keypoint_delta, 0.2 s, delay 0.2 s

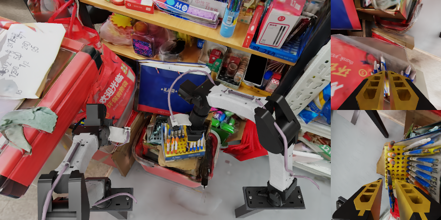R 88 892 380, -26 91 -32, -18 28 94, 24. L -227 902 408, 1 89 46, -12 46 -88, 5. Camera 959, 0 87 49, 100 0 0

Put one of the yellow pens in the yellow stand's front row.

R500500500499501504501499496 L500500500496498505496502497
